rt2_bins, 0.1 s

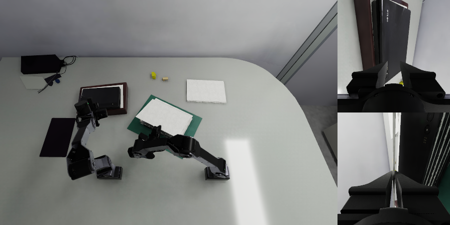R 229 23 133, 90 -33 -27, -25 12 -96, 3. L 343 387 162, 81 12 -58, 57 9 82, 27. Camera -198 -16 1028, 50 -1 -86, 0 -100 1

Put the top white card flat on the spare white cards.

0 128 128 128 128 128 128 255 128 128 128 128 128 128 177
